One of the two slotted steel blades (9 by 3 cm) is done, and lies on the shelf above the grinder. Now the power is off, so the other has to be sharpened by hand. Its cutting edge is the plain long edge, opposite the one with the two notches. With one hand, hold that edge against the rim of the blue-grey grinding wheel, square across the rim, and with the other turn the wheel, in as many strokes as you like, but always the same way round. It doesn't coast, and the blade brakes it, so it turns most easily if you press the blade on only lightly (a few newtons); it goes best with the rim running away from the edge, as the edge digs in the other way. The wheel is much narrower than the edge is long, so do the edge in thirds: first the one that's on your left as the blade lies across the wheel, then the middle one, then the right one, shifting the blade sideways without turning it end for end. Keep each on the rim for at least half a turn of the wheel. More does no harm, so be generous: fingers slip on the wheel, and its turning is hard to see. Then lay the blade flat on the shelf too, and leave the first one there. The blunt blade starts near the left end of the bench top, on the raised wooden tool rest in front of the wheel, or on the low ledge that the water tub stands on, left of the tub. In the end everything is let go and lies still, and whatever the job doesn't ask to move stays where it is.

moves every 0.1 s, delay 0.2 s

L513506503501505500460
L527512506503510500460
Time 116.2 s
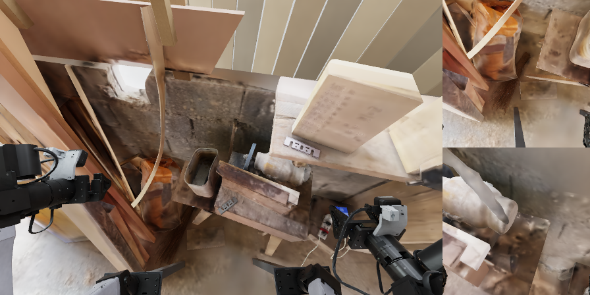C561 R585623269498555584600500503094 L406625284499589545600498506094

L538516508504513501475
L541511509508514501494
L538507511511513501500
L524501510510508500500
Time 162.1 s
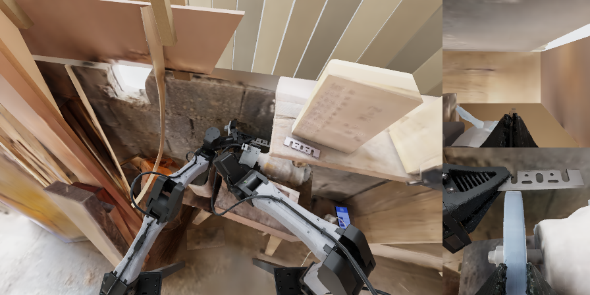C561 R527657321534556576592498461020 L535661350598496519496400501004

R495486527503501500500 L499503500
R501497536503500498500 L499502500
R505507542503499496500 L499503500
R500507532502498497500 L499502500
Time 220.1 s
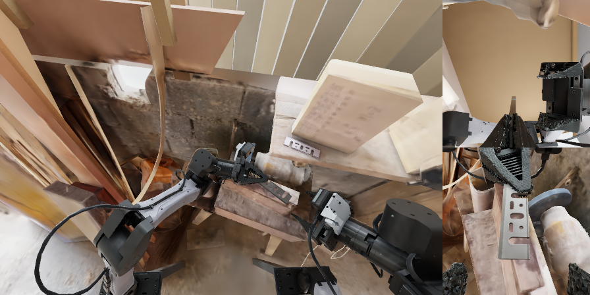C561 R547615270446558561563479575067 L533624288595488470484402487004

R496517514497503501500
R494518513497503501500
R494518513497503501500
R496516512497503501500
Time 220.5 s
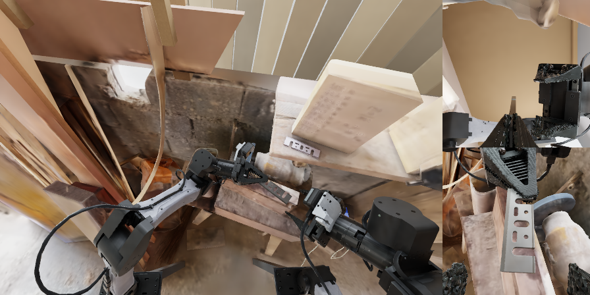C561 R545618271445557561561478576067 L533624288595488470484402487004

R497515512497503501500
R498514510497503501500
R497515510496503501500
R497517510496503501500
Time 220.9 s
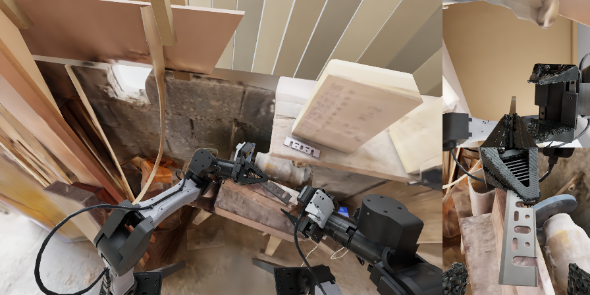C561 R543620273445557561561477576067 L533624288595488470484402487004

R497516509496503501500
R498515508496502501500
R499512507496502501500
R500512506496502501500
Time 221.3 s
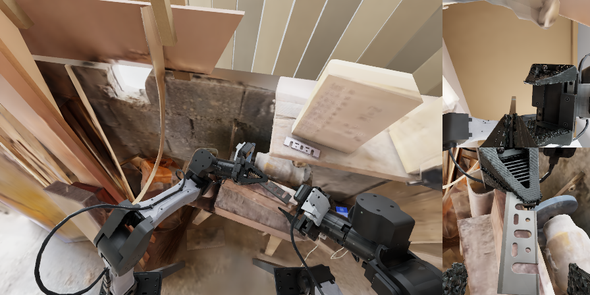C561 R542621274445557561561477576067 L533624289595488470484402487004

R500513505495502501500
R500513505495502501500
R500511504496502501500
R500507503497502501500
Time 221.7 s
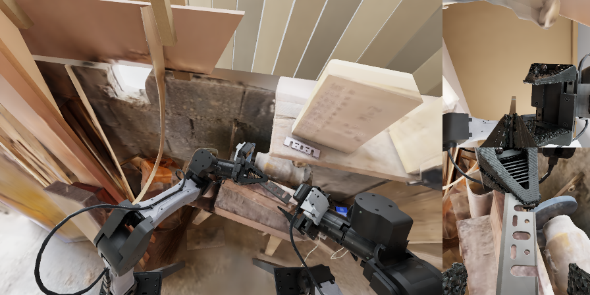C561 R542622275445557561562478576067 L533624289595488470484402487004

R500503502
hold
hold
hold
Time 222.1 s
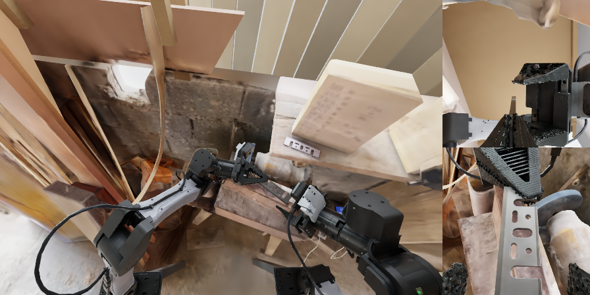C561 R542624276446558560563481575067 L533624289595488470484402487004

R501501500500500499460
R500501500500500499460
R500501500500499499460
R500501499500499499471
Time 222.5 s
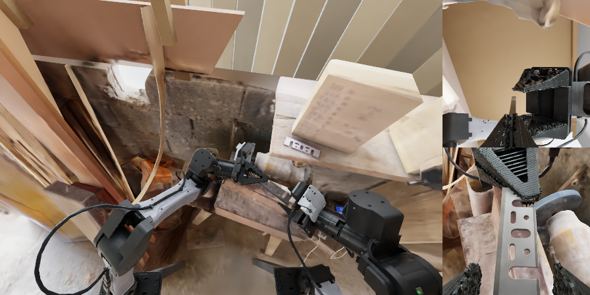C561 R542624276446558561563481575039 L533624289595488470484402487004

R500501499500499499472
R500501499500499500472
hold
hold
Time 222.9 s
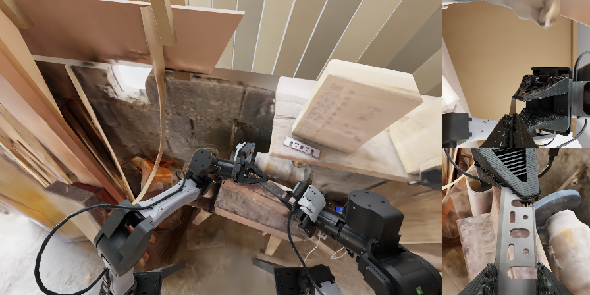C561 R542624276446558561564481575028 L533625289595488470484402487004

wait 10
R499500498
hold
hold
hold
hold
hold
hold
hold
L500499500501500500536
L500499500501500500536
L500499500501500500524
R502498503
R502498503500503500490
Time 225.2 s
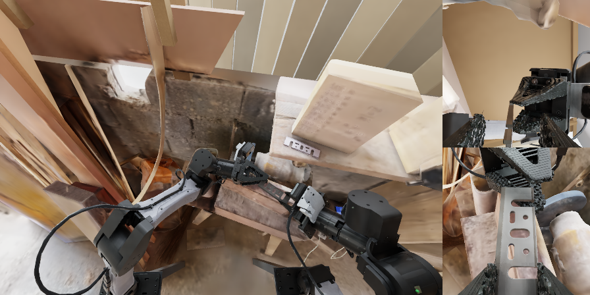C561 R541625275444559559561481577028 L533624289595488470484402487038

R502498503500503500490
R503497503501503500490 L493501503500499500529
R503498503501503500490 L486501507499499500529
R502485498499502504490 L476501514499497500515
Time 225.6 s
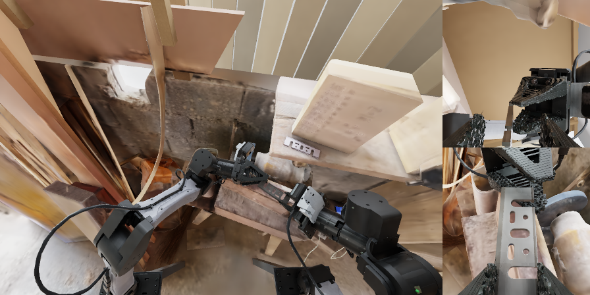C561 R541625275444559559561481577028 L533624289595488470484402486045

R499473492496500508490 L469501518499496500500
R499459486495498512490 L469501518498495500500
R498452482495497515490 L472498515498495500500
R497457479494496516490 L478495510499496499500
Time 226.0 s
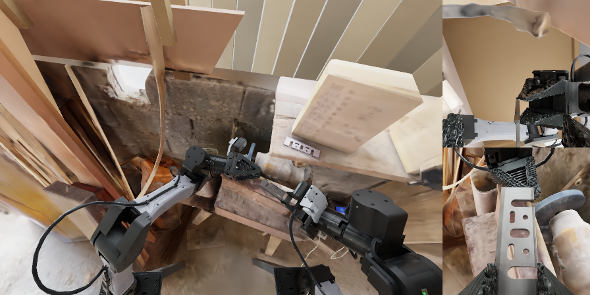C561 R542621275444558559563483576028 L527625295596489474484402484067

R500461478494498516490 L479492510499495499500
R504461479494501516490 L479490512500494499500
R505464481495502515490 L480490512499493499500
R510465484498506514490 L479489516500491499500
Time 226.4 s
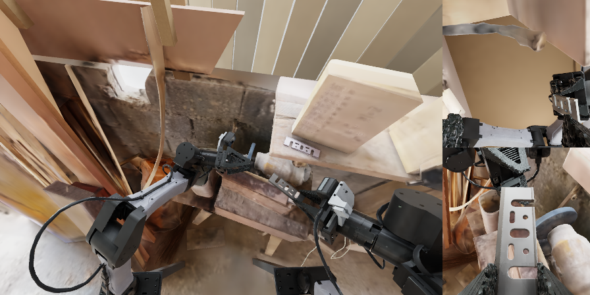C561 R545606272439551560567492574028 L520625301597488479485403484067

R515468487499509513490 L478488520500489499500
R520473491500513511490 L478488525499486500500
R521477494502514508490 L478488529499484500500
R521485496502514506490 L479488529499483500500
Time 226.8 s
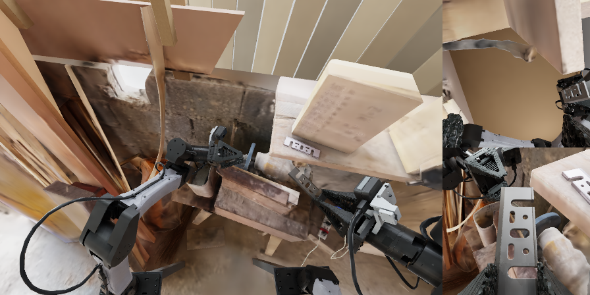C561 R553595270444544570577498563028 L514623307598488486485403480067

R522487498502515504490 L480488529500483501500
R523489498502516501490 L480487528500483501500
R523489498502517500490 L479485527501483501500
R526491498501518499490 L479483526502482502500
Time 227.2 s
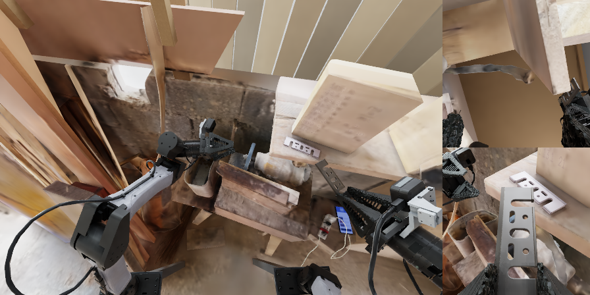C561 R563591270459540582589500545028 L508621315599489499489403478067

R530493497501520498490 L479481524503482502500
R532493496500522497490 L478481522504483503500
R532495496499522497490 L478482521504483504500
R531495496498522498490 L477485520504483505500
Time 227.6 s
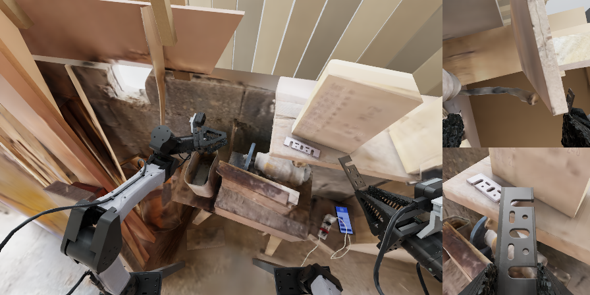C561 R573589271477540589597498526028 L502619323599492513495403475067

R533493496497523498490 L477487518504484505500
R533492499496523499490 L476488516504484506500
R534492502494524501490 L475488515504485507500
R533496514491524504490 L475489514503485508500
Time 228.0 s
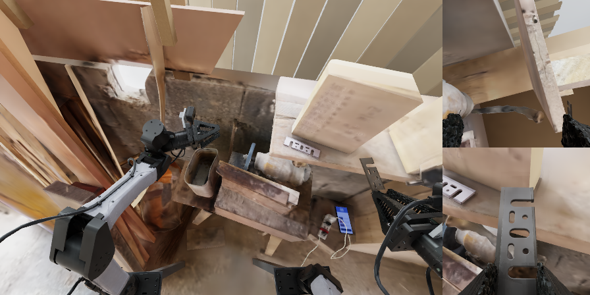C561 R582589270497544590600497505028 L496617328596496526504404472067

R531499524489523506490 L474489512503485509500
R525504534490521505490 L476492510502487509500
R524508537492520504490 L478494507502488509500
R518508535495517502490 L480495506501490508500
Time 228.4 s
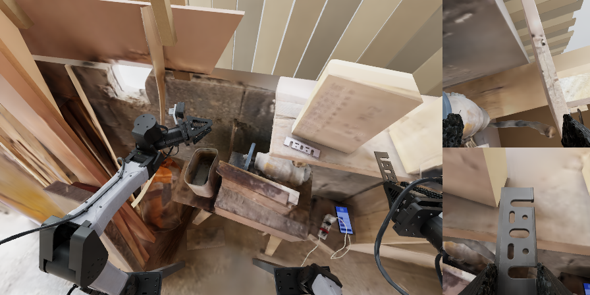C561 R588588275509552585599499489028 L489616332593502538515406470067

R519502531501514500490 L482496504501491507500
R517497530505510498490 L483494503501492507500
R514491521507507497490 L487493501502494505500
R510495517506504497490 L490491500502496503500
